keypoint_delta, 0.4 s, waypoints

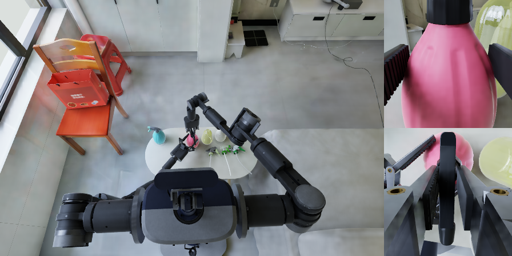R -16 1322 645, 1 100 -1, 97 -1 25, 16. L -13 1400 649, 60 10 80, 80 -1 -60, 68. Camera 1497, -1 89 46, 100 1 0

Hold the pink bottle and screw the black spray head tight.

R498497501515501515484501486 L501498500483500513517499488
